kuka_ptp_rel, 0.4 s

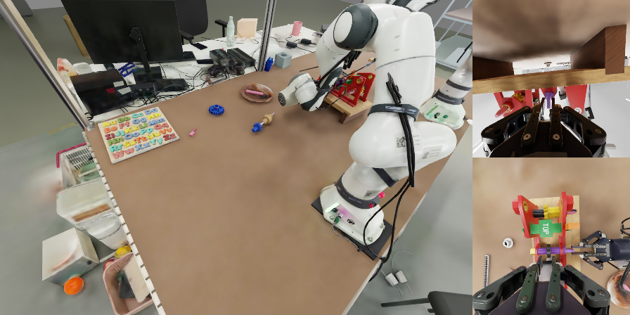R joints 3 21 44 -102 -15 115 -118, 445 -93 220, -7 -2 -100, 14 99 -3, 25. L joints -30 44 2 -110 -109 99 -19, 458 -4 127, -13 -99 -1, 99 -13 9, 18. Camera 4 1086 669, 47 -45 -76, -62 -78 7

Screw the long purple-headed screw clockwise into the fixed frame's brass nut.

R: GRIP(24.6)
L: PTP_REL {A1 -0.07, A2 0.00, A3 0.01, A4 -0.22, A5 -0.46, A6 -0.15, A7 0.16}
L: GRIP(0.5)
